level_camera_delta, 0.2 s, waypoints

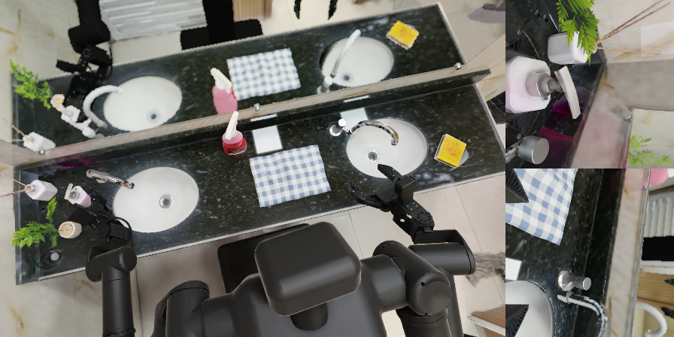R 362 875 198, -38 56 73, 88 -1 47, 108. L -615 949 124, -77 35 54, 58 0 82, 59. Camera 1029, 0 97 23, 100 0 0

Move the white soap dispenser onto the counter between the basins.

L524499492500500500483
